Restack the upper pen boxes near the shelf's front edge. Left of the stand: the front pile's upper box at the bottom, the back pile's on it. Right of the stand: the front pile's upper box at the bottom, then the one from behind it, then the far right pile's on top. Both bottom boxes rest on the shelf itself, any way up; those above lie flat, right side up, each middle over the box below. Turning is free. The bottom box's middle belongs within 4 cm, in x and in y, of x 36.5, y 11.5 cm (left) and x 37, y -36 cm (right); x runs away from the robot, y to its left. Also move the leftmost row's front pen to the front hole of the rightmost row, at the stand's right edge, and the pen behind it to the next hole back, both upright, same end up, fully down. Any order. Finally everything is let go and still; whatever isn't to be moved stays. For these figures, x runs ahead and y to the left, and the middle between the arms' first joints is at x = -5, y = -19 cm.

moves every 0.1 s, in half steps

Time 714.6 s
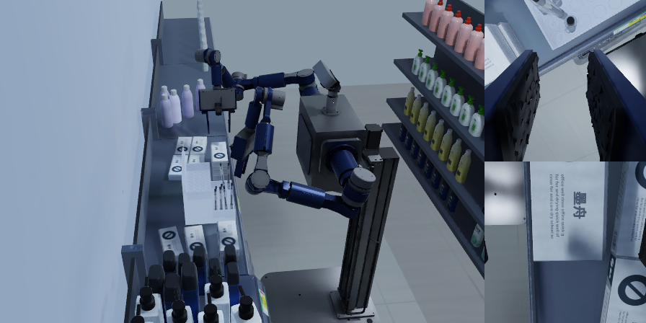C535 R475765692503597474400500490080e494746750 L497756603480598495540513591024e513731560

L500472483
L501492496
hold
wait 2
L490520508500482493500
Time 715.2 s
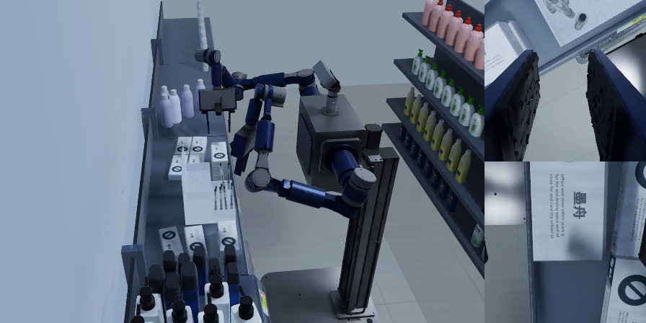C535 R475765692503597474400500490080e494746750 L497754602481598495538512592024e513729559

L481538516502462487500
L478546521501454484500
L476550520500452483500
L483550515499464487500e500514507
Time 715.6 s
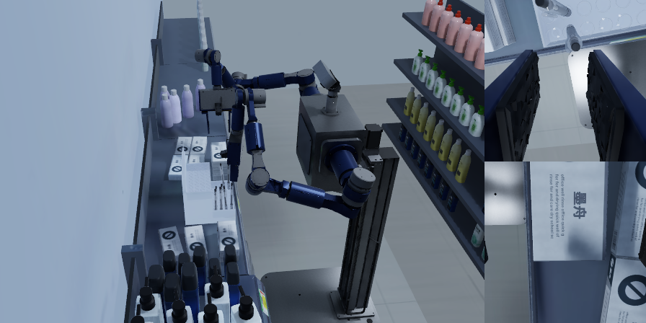C535 R475765692503597474400500490080e494746750 L492764606495599491507509599024e513733563

L488548511501476491500e499518497
L495544504501488496500
L498542496
L498540496
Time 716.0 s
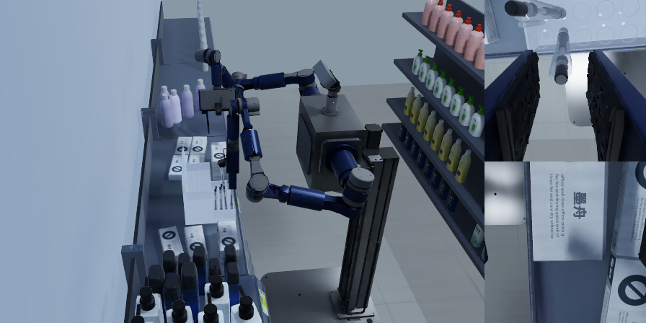C535 R475765692503597474400500490080e494746750 L491773607499600491500509600024e513738562

L499540497
L501522498500500500483
L500506500500500500483
hold
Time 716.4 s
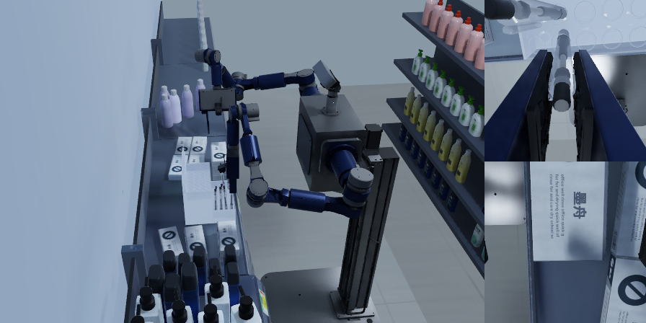C535 R475765692503597474400500490080e494746750 L492778606499600491500509600009e513741561

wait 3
L500482500503500499500
L500466500
L500460500503500499500
L500460500
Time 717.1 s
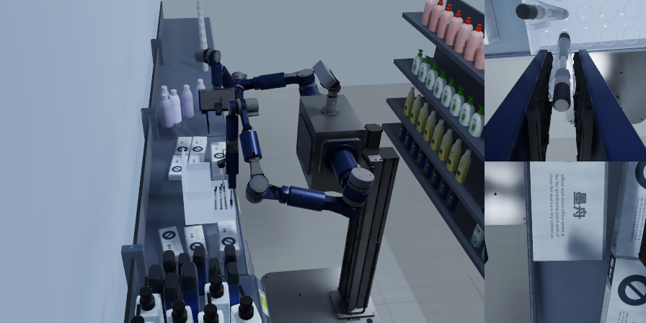C535 R475765692503597474400500490080e494746750 L491771606499600493498507600009e513738560

L509478497504500512500
L519498496503502524500
L519506496503502524500
L517506497503500524500
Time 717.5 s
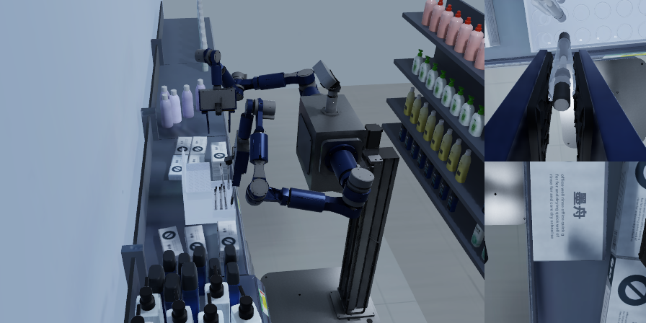C535 R475765692503597474400500490080e494746750 L495769606483598496499504600009e512739558

L509508497501500513500
L501510498
L498506499
hold
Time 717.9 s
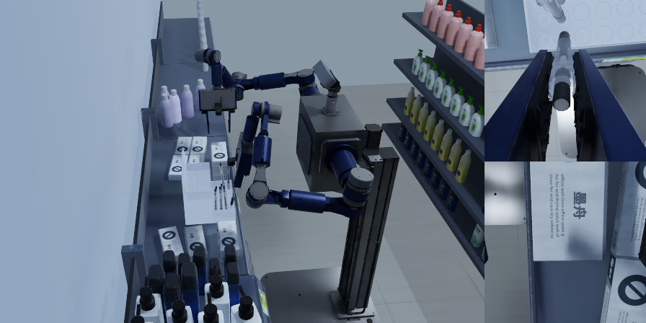C535 R475765692503597474400500490080e494746750 L495771606480598496498503600009e513741556

hold
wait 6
L500500500500500500517
L500500500500500500517
L500500500500500500505
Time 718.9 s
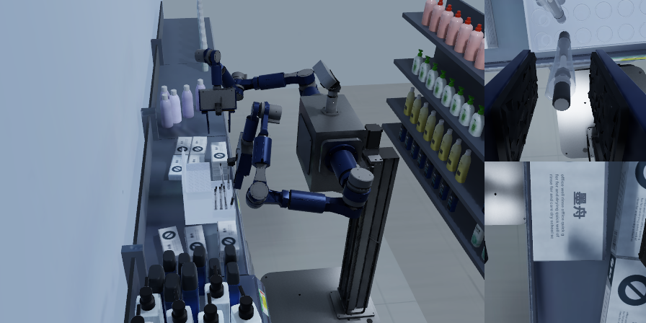C535 R475765692503597474400500490080e494746750 L495771606480598496498503600026e513740556

hold
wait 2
L504476501
L511452502
L512440501
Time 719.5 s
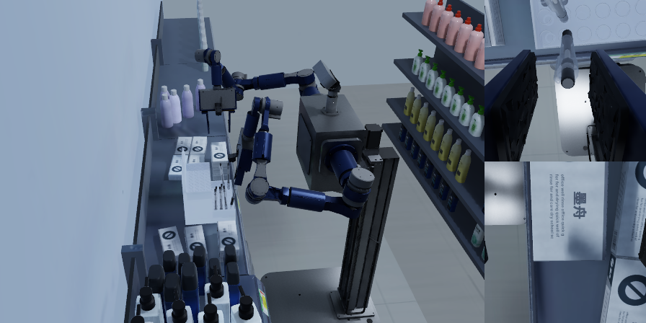C535 R475765692503597474400500490080e494746750 L496764605480598496498504600026e513736557

L513436499
L510440490
L506444480
L503470488e506466485
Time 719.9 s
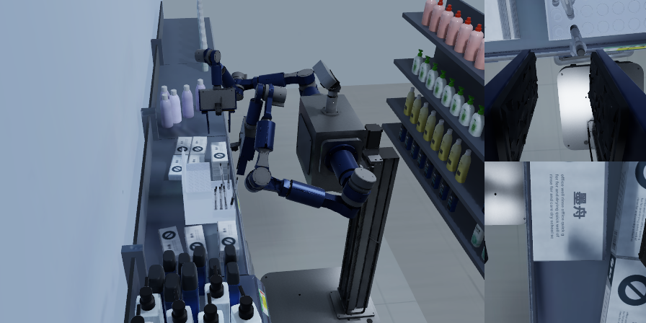C535 R475765692503597474400500490080e494746750 L498753604480598496498504600026e513727558

L501492498e503484488
hold
hold
hold
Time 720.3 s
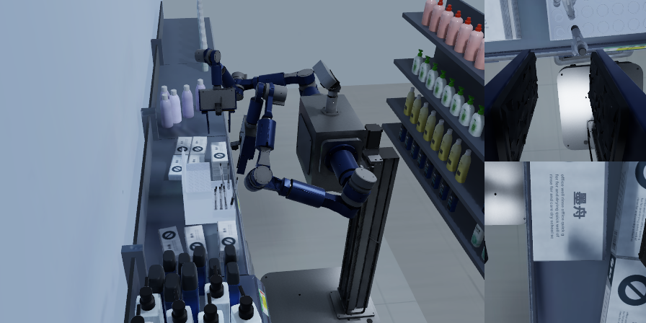C535 R475765692503597474400500490080e494746750 L498752603480598496498504600026e514725557

hold
hold
hold
hold
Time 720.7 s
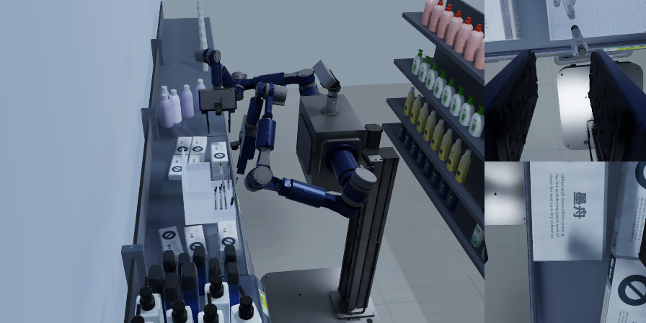C535 R475765692503597474400500490080e494746750 L498752603480598496498504600026e514725557

hold
hold
hold
hold
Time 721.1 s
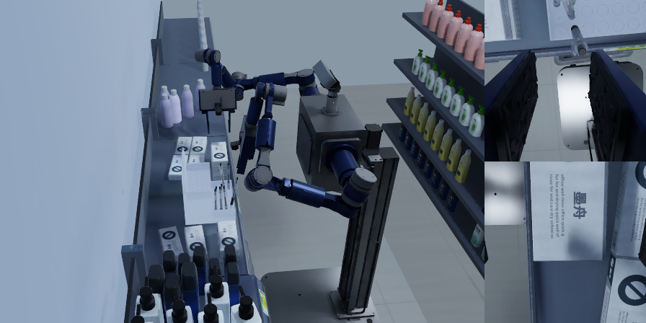C535 R475765692503597474400500490080e494746750 L498752603480598496498504600026e514725557

hold
hold
hold
hold
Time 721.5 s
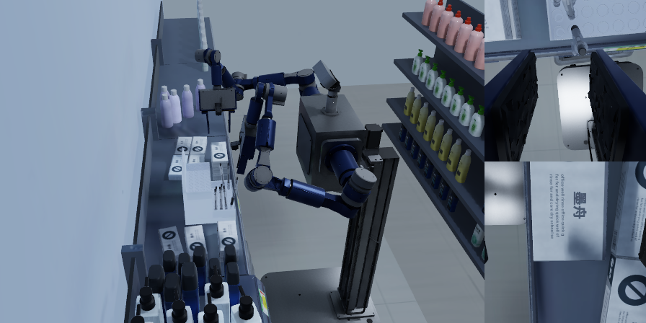C535 R475765692503597474400500490080e494746750 L498752603480598496498504600026e514725557

done
